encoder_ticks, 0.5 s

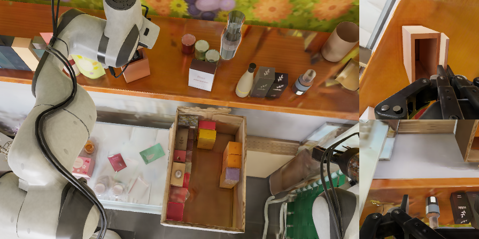R joints -3 -64 -7 -161 -4 127 -8, 348 -359 534, 49 1 -87, 1 100 1, 88. L joints -10 2 4 -108 10 123 48, 633 270 513, 27 14 -95, 82 48 30, 5. Camera 68 37 1350, 37 4 -93, 12 -99 0
2010,1325,1963,212,2007,3497,1959,88,1934,2066,2093,822,2163,3448,2594,5

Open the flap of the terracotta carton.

2010,1325,1963,212,2007,3497,1959,88,1963,2171,2097,1001,2054,3248,2678,0
